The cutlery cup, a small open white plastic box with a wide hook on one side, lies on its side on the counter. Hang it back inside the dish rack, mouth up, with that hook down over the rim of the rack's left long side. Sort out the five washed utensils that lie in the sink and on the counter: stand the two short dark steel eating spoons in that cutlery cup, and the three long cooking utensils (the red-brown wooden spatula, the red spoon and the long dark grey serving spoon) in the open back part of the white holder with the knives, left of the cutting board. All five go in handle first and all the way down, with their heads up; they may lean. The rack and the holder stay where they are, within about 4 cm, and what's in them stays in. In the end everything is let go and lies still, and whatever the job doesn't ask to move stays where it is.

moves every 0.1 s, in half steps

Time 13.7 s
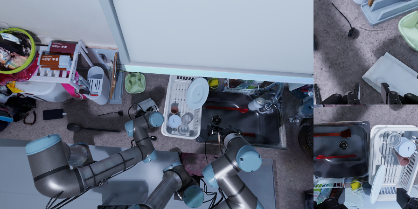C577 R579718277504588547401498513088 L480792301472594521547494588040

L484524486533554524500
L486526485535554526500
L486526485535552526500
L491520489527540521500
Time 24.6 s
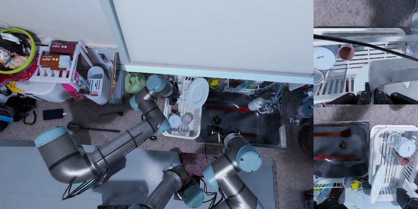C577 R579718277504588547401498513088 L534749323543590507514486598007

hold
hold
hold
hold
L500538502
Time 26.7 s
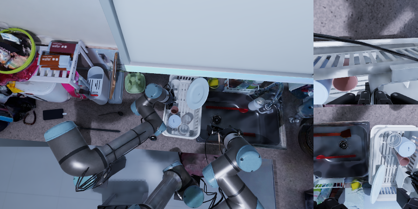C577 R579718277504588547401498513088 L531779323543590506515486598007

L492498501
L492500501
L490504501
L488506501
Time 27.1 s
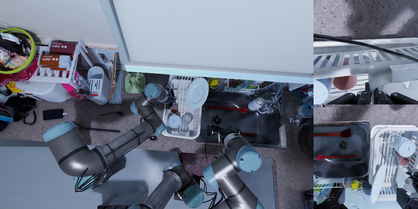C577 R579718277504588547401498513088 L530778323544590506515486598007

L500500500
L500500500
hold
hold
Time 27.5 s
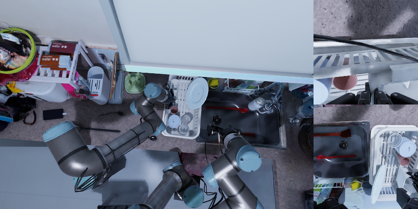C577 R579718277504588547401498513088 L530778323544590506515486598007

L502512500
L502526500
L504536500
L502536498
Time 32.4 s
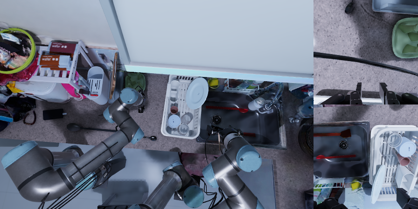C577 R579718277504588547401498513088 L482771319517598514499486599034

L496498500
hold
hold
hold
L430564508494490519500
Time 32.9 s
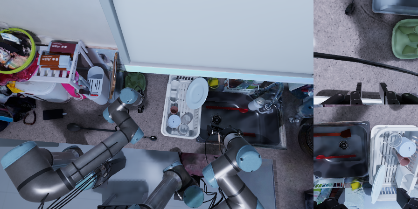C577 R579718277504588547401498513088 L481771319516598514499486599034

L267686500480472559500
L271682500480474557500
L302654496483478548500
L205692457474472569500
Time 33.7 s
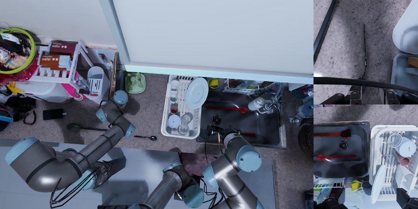C577 R579718277504588547401498513088 L432806315474597498484498599034

L400550469489492523500
L439530481494496515500
L471516489497498506500
L485508496
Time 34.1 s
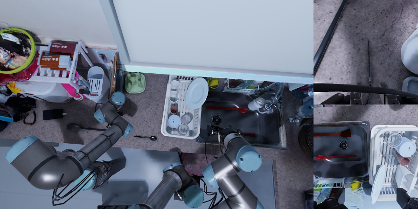C577 R579718277504588547401498513088 L422810312467594494482500598034

L494506499
hold
hold
hold
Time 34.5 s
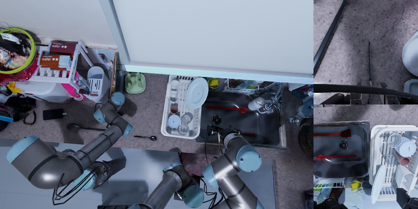C577 R579718277504588547401498513088 L422811311467594494481500598034

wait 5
L502500500
L502502500
L500504500
L500506500
L500508500
L498508498
L498510498
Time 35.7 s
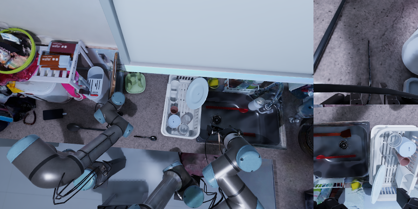C577 R579718277504588547401498513088 L422812312467594494482500598034

L498510498
L498510498
L498510498500498502500
L496510498
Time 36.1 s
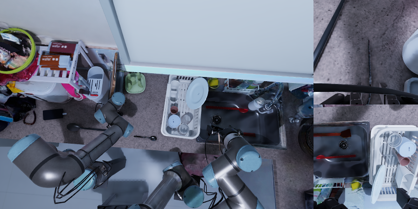C577 R579718277504588547401498513088 L422813312467594494482500598034

L496510498
L496510498
L496510498
L496510498
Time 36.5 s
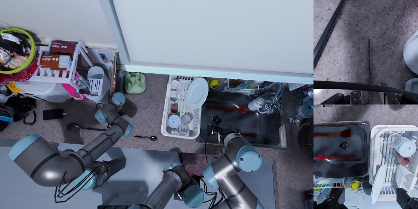C577 R579718277504588547401498513088 L422814312466594494481500598034

L496510498
L496510498
L496510498
L496510498
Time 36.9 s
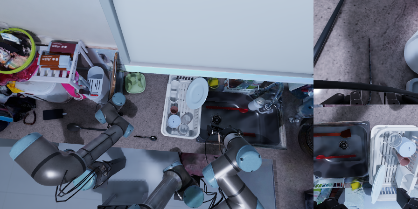C577 R579718277504588547401498513088 L422815312466594494481500598034

L496510498
L498508498
L498508498
L498506498
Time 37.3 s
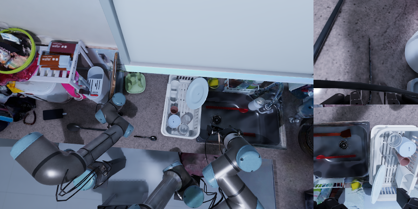C577 R579718277504588547401498513088 L422815312466594494481500598034

L496506498
L496506498
L496504498
L496504498
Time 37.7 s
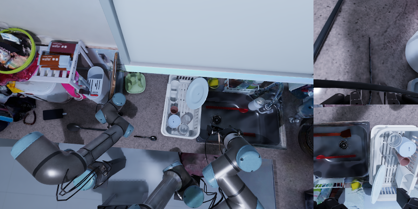C577 R579718277504588547401498513088 L422816312466594494481500598034

L498504498
L498504500
L498504500
L498504500
hold
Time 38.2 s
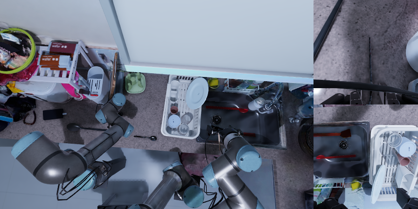C577 R579718277504588547401498513088 L421816312466594494481500598034

L500504500
L500500500
hold
L500498500
L500496498
L500494498
L500492498
L500492498
L502494500
L502496500
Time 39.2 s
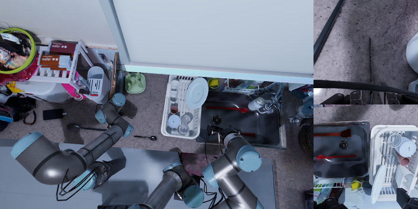C577 R579718277504588547401498513088 L421816311466594494481500598035

L502496502
L502496502500498498466
L502498502500498498466
L502498502500498498466
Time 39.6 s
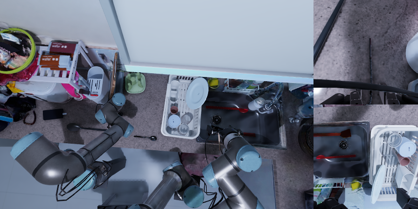C577 R579718277504588547401498513088 L421816311466594493480500598029

hold
L500500500500500500476
L500500500500500500491
hold
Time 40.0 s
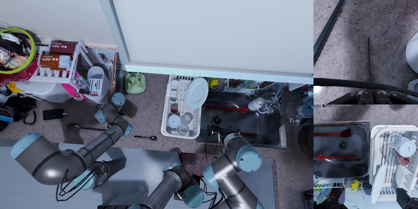C577 R579718277504588547401498513088 L422816312467594493480500598004

hold
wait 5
L525462503509498489496
L549424505518494478496
L578388511524490467496
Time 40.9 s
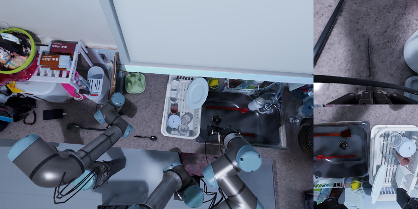C577 R579718277504588547401498513088 L424812312470595496479498598004

L599364517527488459496
L608350516531488454496
L586380514524492463496
L588374512526492459496
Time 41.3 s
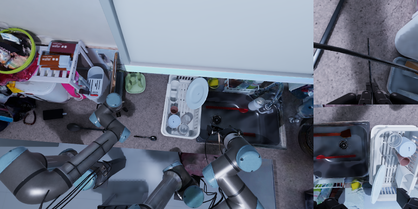C577 R579718277504588547401498513088 L435796314487599506474490596004

L590370512525492457496
L600358515527492451496
L580386513522494459496
L557418510515496472496
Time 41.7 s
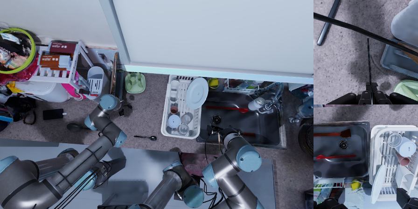C577 R579718277504588547401498513088 L446781315504599516468486594004

L533452504508498483496
L516476502503498492496
L508488501
L506494501
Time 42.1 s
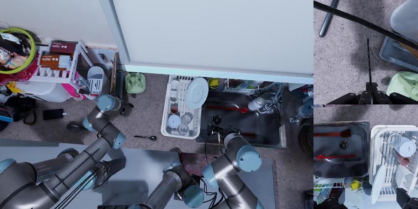C577 R579718277504588547401498513088 L449777316509598519467485593004

L504496502
hold
hold
hold
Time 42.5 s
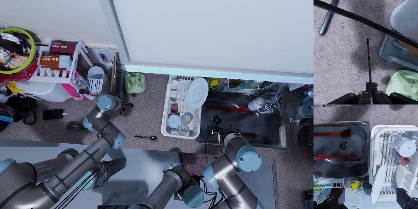C577 R579718277504588547401498513088 L449776316509598519466485593004

hold
L498504498
L498504498
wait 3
L519492512504500496496
L580468545508500483496
L665432592514500462496
L763390637520500441496
L731404619516500448496
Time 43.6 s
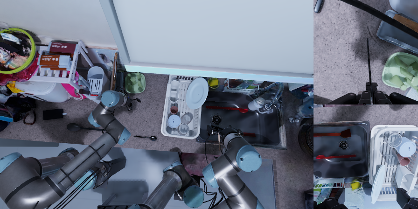C577 R579718277504588547401498513088 L465770325521595523465485592004

L675426589512500460496
L717408600512502450496
L775382616517506436496
L739394598514506444496
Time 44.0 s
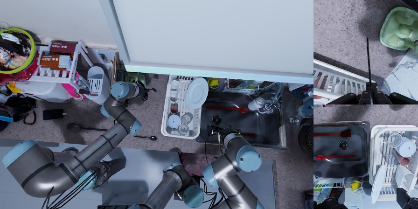C577 R579718277504588547401498513088 L492759338540587528462488592004

L681418572511506456496
L703408571510508450496
L725398569512512444496
L692414557511510452496
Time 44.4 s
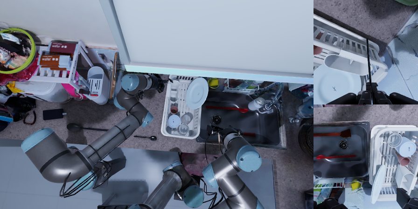C577 R579718277504588547401498513088 L518748347559575531463491592004

L689414549511512452496
L649432535508510463496
L605450522505508473496
L566466515504504481496
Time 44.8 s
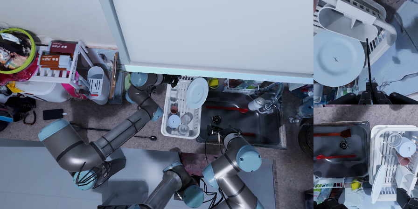C577 R579718277504588547401498513088 L537740352571563530466494594004

L537480508503502490496
L519488504501502494496
L510492501
L506492501
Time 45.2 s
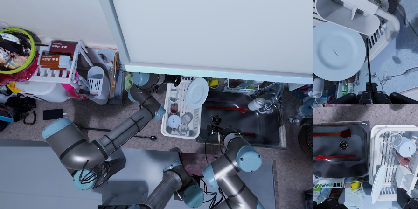C577 R579718277504588547401498513088 L540739353573561530466494594004

L502494500
L500496500
hold
hold
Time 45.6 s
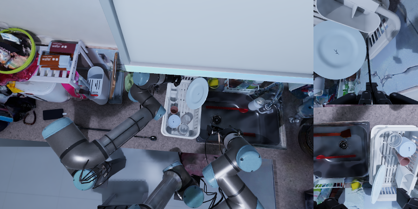C577 R579718277504588547401498513088 L540738353574560530467494594004

hold
L498512500
L498524500
L498536500
L498546500
L498548500
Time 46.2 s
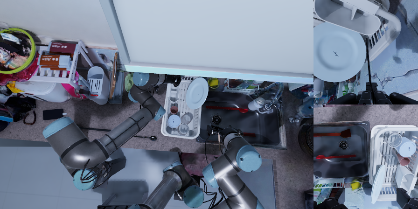C577 R579718277504588547401498513088 L540741353574560530467494594004

L498550500
L498552500
L498554500
L498554500
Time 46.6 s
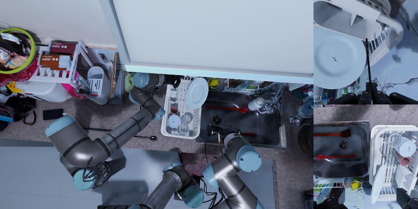C577 R579718277504588547401498513088 L540747353574560530466494594004

L498552500
L496552498
L496552498
L494552499
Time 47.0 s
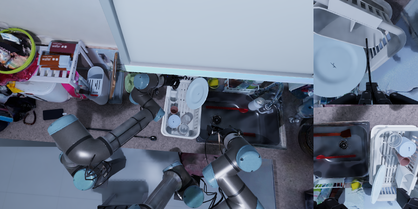C577 R579718277504588547401498513088 L540752353574560530466494594004

L494552499
L494554499
L494546499
L494546499
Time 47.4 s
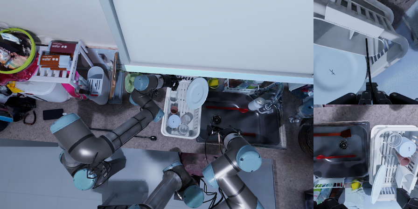C577 R579718277504588547401498513088 L539758353574560530466494594004

L494548499
L494550499
L494552499
L494552497
